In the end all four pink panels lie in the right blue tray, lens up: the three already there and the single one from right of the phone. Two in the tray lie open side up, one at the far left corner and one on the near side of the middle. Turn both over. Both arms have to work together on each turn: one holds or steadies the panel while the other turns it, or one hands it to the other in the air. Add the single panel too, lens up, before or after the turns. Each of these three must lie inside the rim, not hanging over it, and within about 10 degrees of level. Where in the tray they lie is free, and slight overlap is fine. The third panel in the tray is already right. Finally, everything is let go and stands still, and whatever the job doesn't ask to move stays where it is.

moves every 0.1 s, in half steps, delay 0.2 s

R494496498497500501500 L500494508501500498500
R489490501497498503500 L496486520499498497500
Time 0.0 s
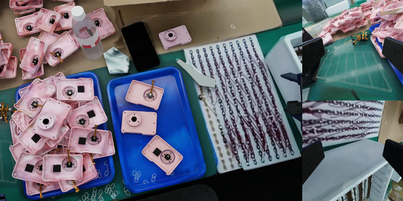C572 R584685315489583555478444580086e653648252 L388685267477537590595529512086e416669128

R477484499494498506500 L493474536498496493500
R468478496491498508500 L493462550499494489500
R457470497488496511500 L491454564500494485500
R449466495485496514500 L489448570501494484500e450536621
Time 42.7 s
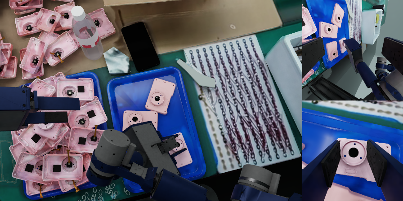C572 R514708284554578530548500412036e540649242 L452659295586550513549413508085e415655231

R500502500500500500507
hold
hold
hold
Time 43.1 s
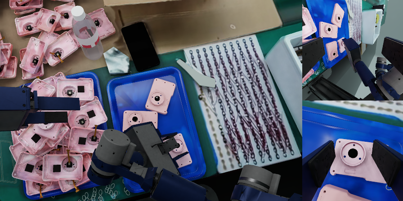C572 R514709284555578529547500412053e540649243 L452659295586550513549413508085e415655231

R500484500
R500470500
R501446509
R503426518
R507424531500500500533
R508430540500500500533
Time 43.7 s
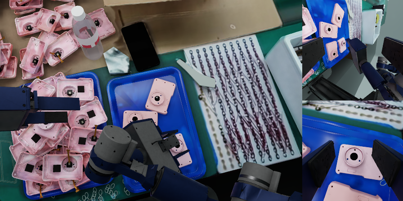C572 R515698285555578529547500412053e539647245 L452659295586550513549413508085e415655231

R507440544502502501510
R509450545
R508464534
R506474523
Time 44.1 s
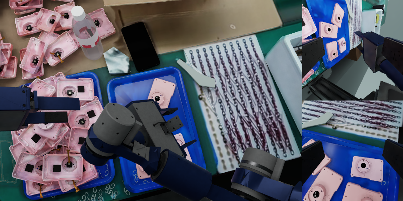C572 R516684294555578530547500412086e539642251 L452659295586550513549413508085e415655231

R503486511
hold
hold
hold
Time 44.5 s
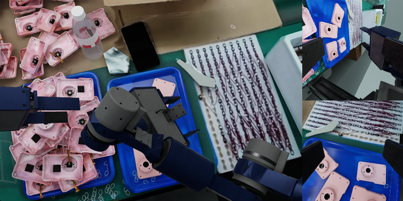C572 R517680297555578530547501412086e539640254 L452659295586550513549413508085e415655231

hold
hold
hold
hold
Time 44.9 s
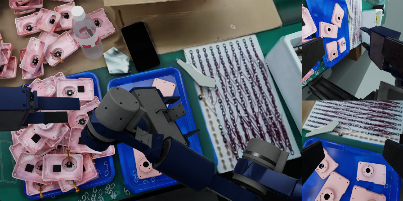C572 R517680297555578530547501412086e539640254 L452659295586550513549413508085e415655231

hold
hold
hold
hold
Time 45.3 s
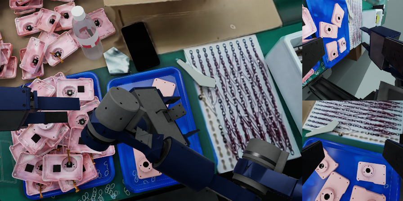C572 R517680297555578530547501412086e539640254 L452659295586550513549413508085e415655231

hold
hold
hold
hold
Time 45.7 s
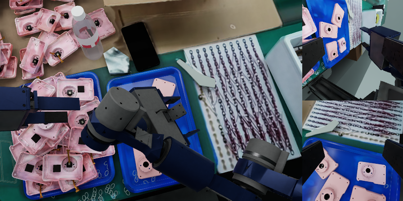C572 R517680297555578530547501412086e539640254 L452659295586550513549413508085e415655231

done
